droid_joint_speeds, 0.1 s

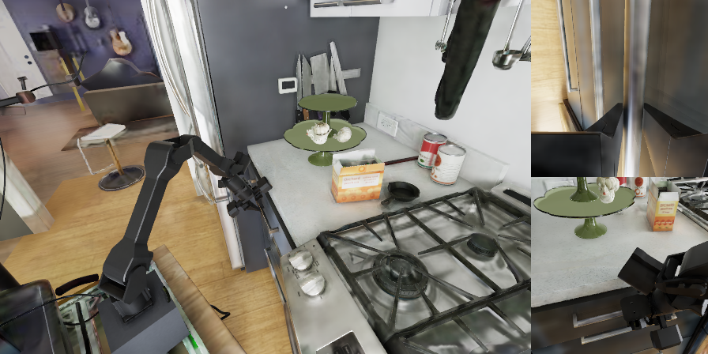R joints 24 138 87 -17 22 -46, 481 145 -87, 46 -20 -87, 79 -36 50, 12. Camera 46 -485 544, 51 67 -54, 76 -65 -9

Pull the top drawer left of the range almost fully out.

[0.07, -0.09, -0.18, 0.06, 0.01, 0.08, 1.00]
